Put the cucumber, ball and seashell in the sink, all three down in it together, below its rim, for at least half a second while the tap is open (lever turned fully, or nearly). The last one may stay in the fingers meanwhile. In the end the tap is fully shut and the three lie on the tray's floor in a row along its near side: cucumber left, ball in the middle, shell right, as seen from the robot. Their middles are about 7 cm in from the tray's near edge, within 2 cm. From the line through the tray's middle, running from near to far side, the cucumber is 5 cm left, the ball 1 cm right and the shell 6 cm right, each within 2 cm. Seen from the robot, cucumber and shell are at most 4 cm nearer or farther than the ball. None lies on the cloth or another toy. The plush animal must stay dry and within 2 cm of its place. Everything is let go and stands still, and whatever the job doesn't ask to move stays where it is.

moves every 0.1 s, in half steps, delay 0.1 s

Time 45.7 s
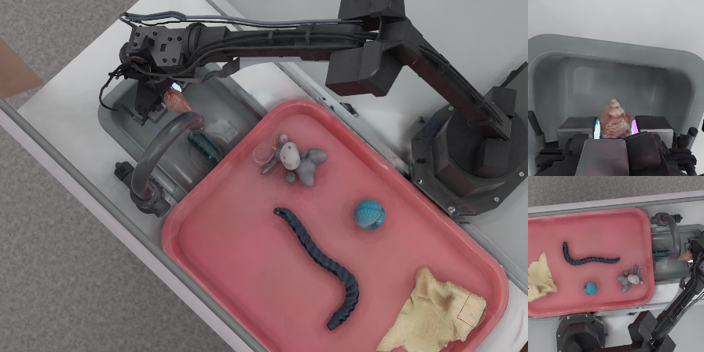C578 R468706323503600500440502420028

R569438532498488500500
R592466547498488502500
R613482532500490504500
R622484510500490504500
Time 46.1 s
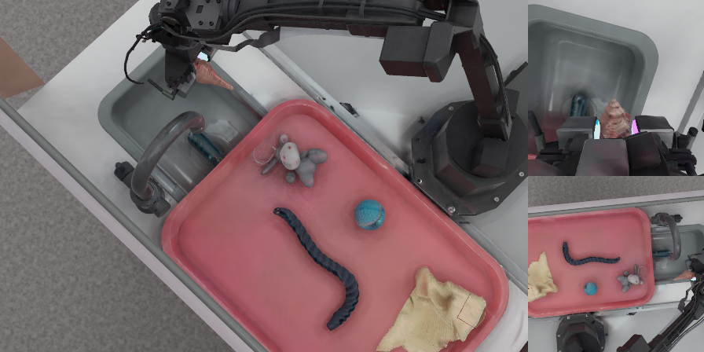C578 R481696330502600500448501414028

R627486464498484502500
R620488432500482502500
R615490414500482502500
R609490404500482502500
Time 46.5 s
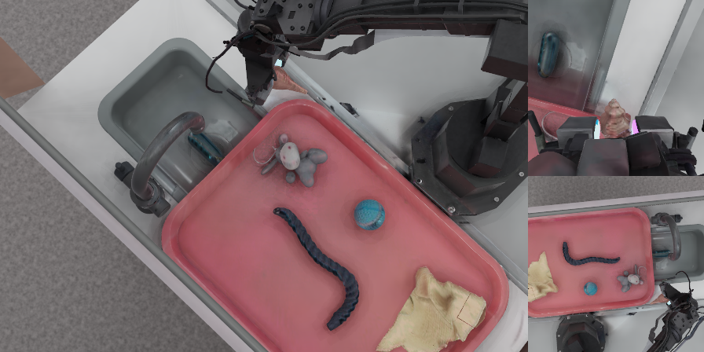C578 R506695323502600500457501410028

R594490395500484502500
R580492385500484502500
R556494390500482502500
R541494401500482500500
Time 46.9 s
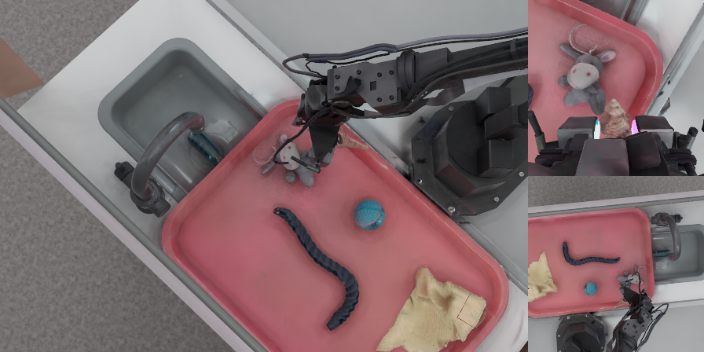C578 R523695302503600500466501406028

R522514433500486500500
R511532462500488500500
R506550486
R508562498500500498500
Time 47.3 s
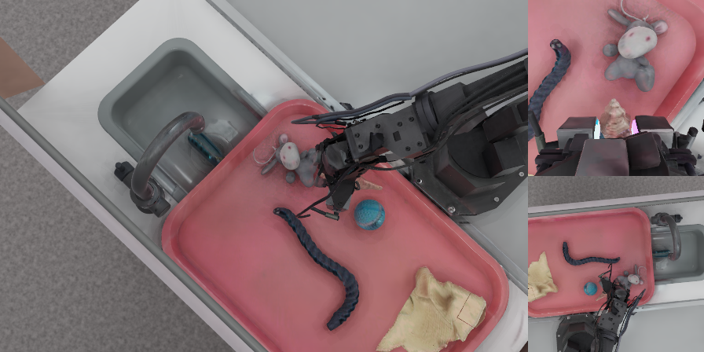C578 R526698291500600500474500404028

R510556502
R508544502
R504522502502502496514
R506508502502502496512
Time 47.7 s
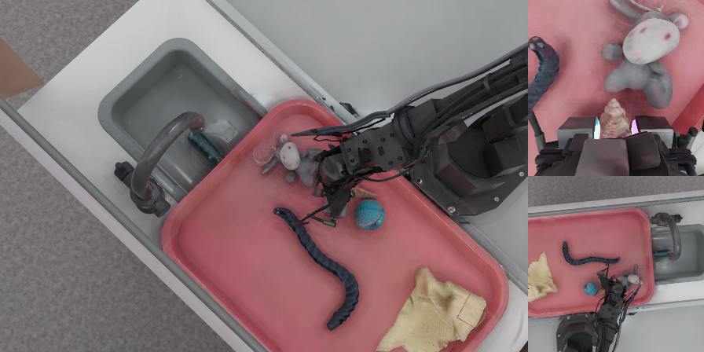C578 R526708290500600500474500403030

R506500502500500498507
R504500502
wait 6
R500472496
R496446492
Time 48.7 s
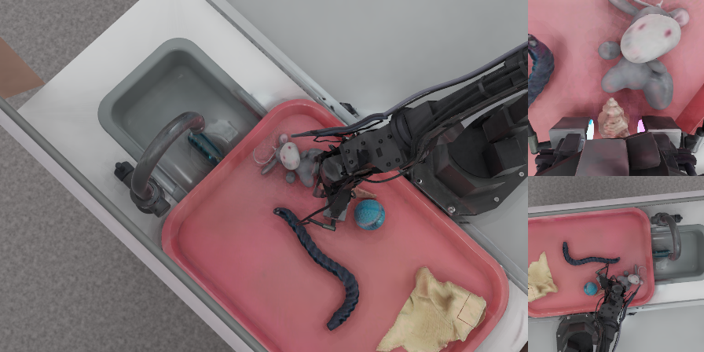C578 R527708291502600501474501404039

R490422496498502502500
R484412501496504502500
R475426525494512496500
R464444545494514490500
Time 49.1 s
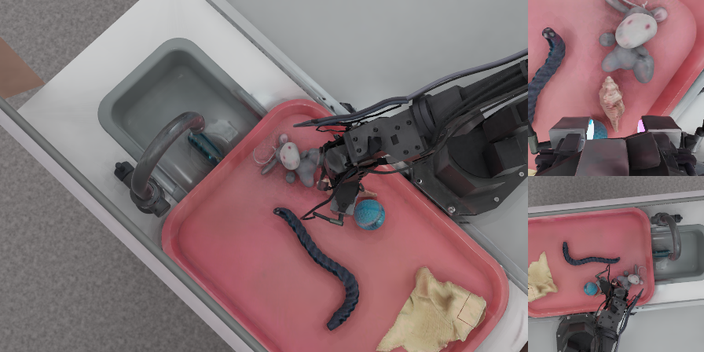C578 R528695291507600501473503404039

R443468580494522486500
R428482603491524484500
R422496619489526482500
R422500621489524482500
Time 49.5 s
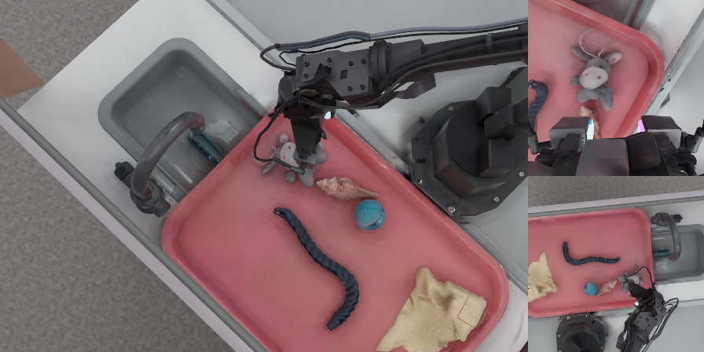C578 R516688307515599495462501407039

R416502605489524482500
R407504591489524482500
R394504546489522482500
R384504510489522482500
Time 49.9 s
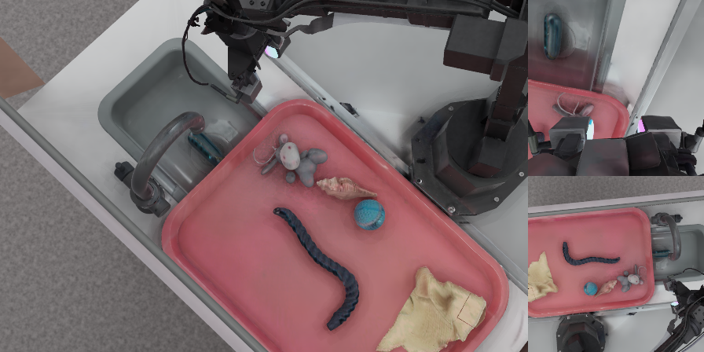C578 R499688326526596485448501415039

R381512472489520484500
R380520446487518484500
R408544447487514484500
R433568460488514486500
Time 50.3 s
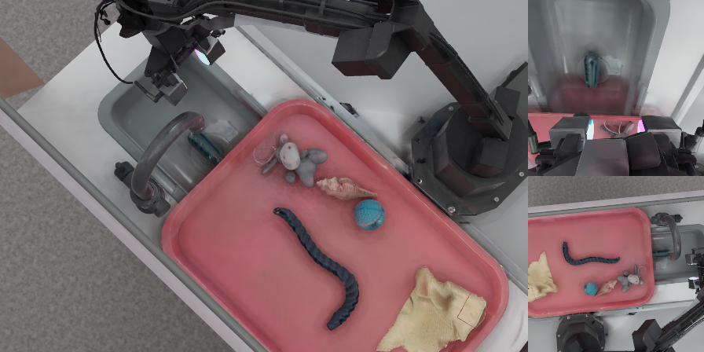C578 R477689321533591473435501424039

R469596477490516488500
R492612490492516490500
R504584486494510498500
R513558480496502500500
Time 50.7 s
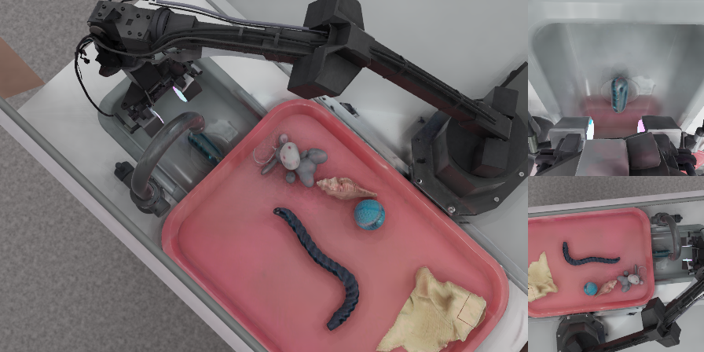C578 R470706316536586465429500429039

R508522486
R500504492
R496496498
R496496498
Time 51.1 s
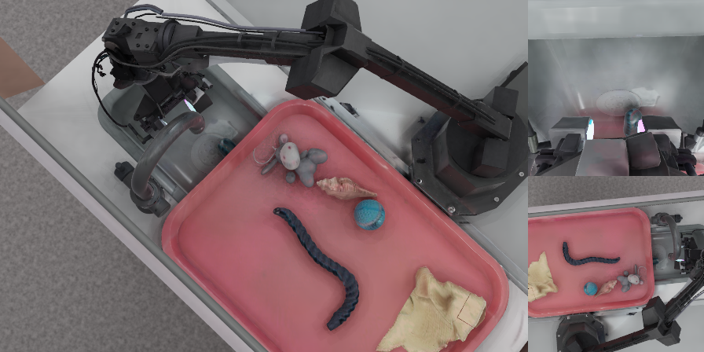C578 R472712314537585463428501431039

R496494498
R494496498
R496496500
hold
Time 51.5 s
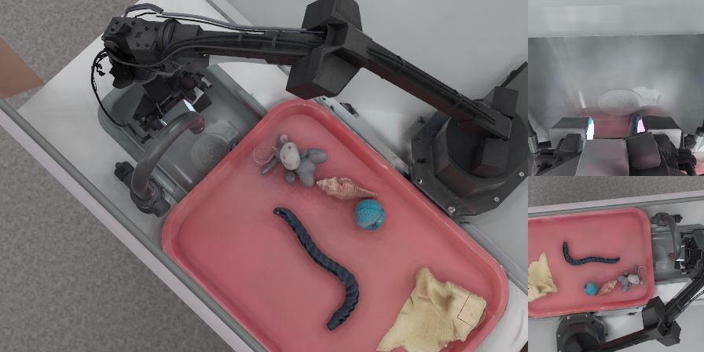C578 R472712314536585463428500431039

hold
R524506487488502486494
R551514476473504471494
R565516472467504463488
R563514470467504465488
R549512474475504477488
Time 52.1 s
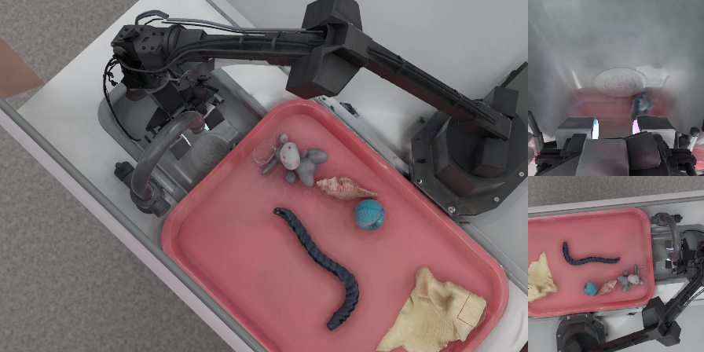C578 R478712308546573449427498432028

R541510477483502485492
R533508479488500488495
R531510479490500488500
R521508483496500494500
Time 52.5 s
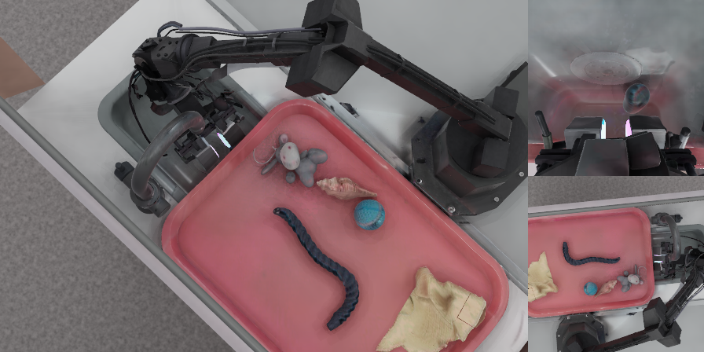C578 R486714304554560440426499433017

R518508487
R510504492
R506500496
hold
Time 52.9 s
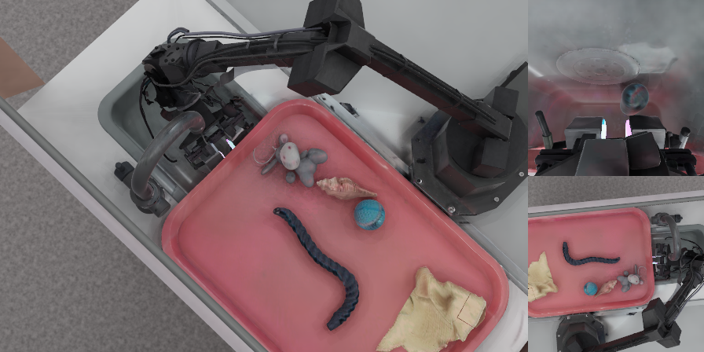C578 R489716303554558439426499433017

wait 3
R500506500
R500512500
R498512500
R500510500
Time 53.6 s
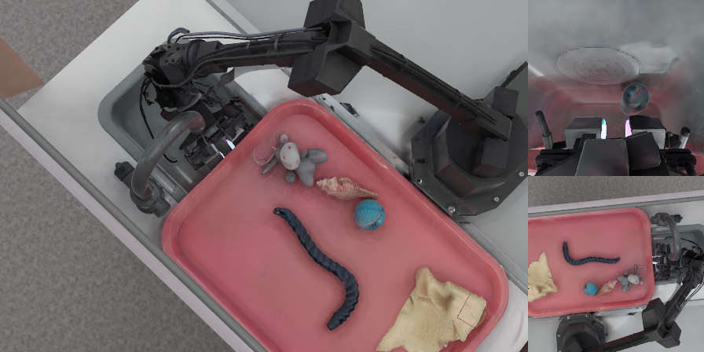C578 R489716302554559440426499433017

R500508500
R500510500
R496510494500504498500
R490510488502506496500
R485508484502506496500
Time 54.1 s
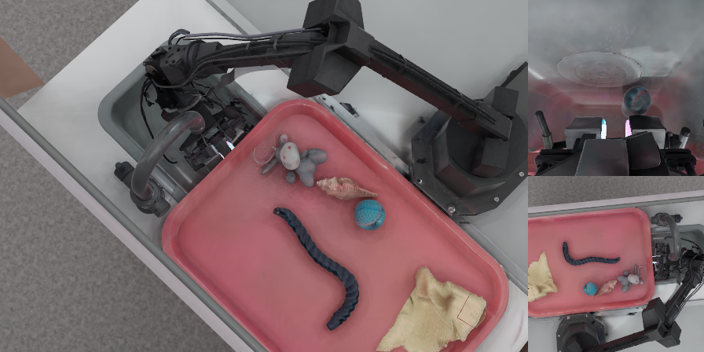C578 R489717302553558439425499434017

R483508483
R485506482500504498500
R487504482498504496500
R488504486498504494500
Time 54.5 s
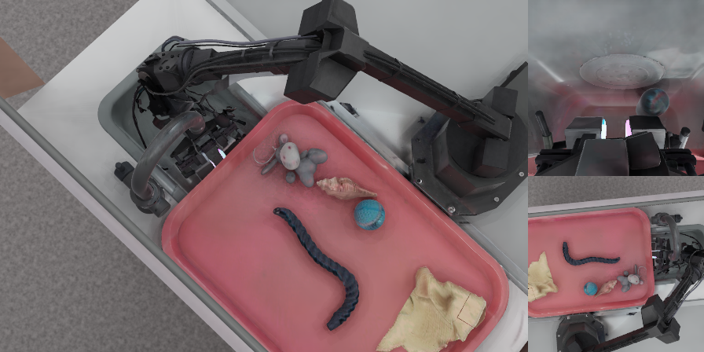C578 R485717299551559437423499436017

R488506490
R486510502500502496500
R484512513500504496500
R483508521
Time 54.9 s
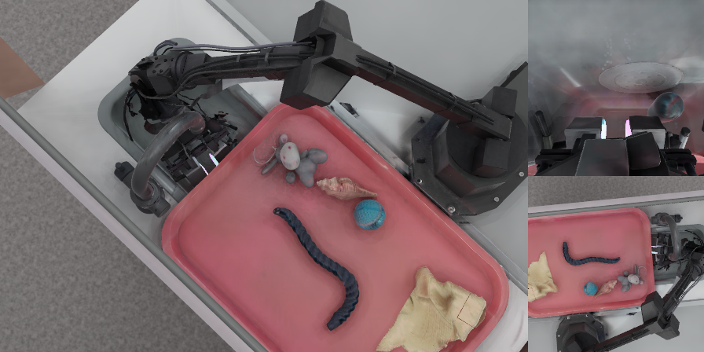C578 R482718298550558436422498438017

R483508523502502496500
R489510516
R492510514
R492510512
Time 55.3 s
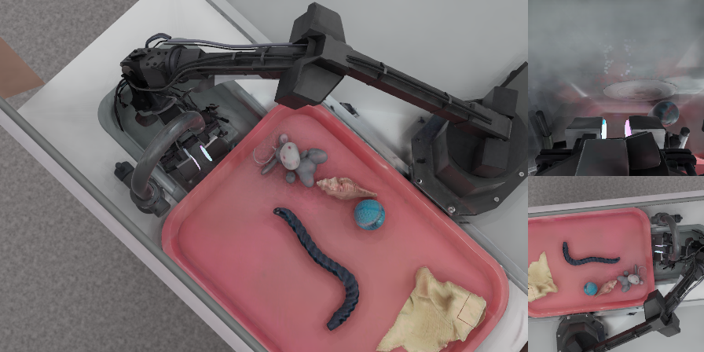C578 R479719301549558435421499438016

R490508512
R492506512
R494508512
R492510512
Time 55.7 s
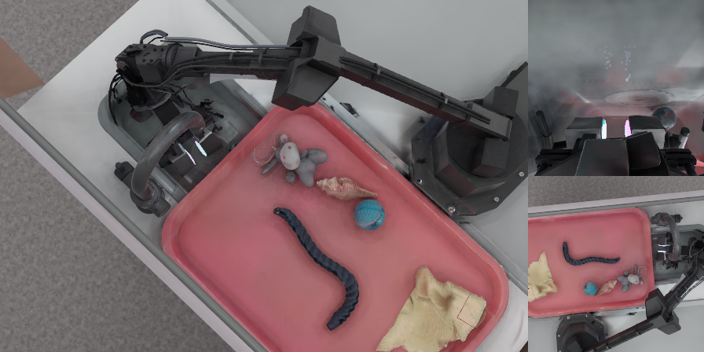C578 R477720303549558436421499438016

R492510510
R496508506
R502506502
R504506500
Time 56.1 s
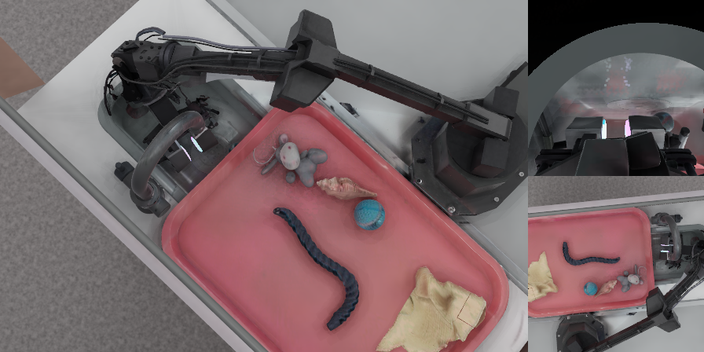C578 R475721305549559436421499439016

R504506500
R500500500500500500500
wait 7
R491482520518494513507
R483464543537486529507
R480454555538472543510
R480452555532460547506
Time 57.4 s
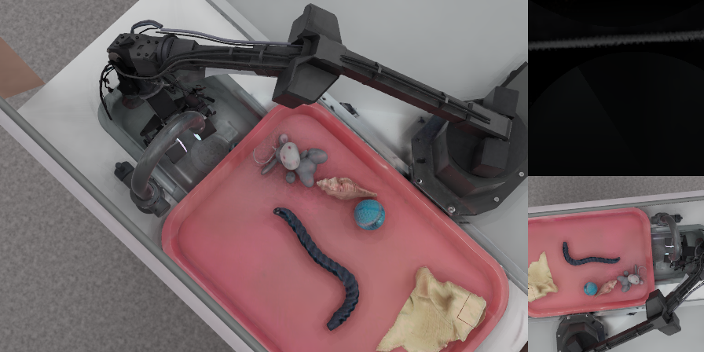C578 R474718310545572448425499433023

R490464554522452545508
R494468554514448546506
R494466554508448546509
R494464554504448546506
